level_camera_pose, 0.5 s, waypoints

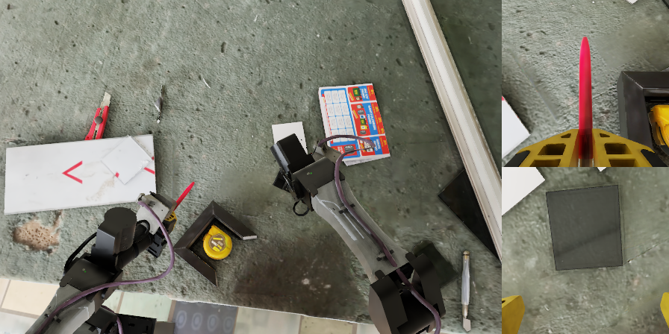R 134 963 287, 16 95 26, 88 -2 -47, 94. L -183 952 224, 45 62 64, 81 1 -59, 8. Camera 1053, 0 94 33, 100 0 0
R533741322516595526588498453094 L454738306545562564581501441008

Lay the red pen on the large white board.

R537742328518590539592499460094 L435741313529562573593501463000
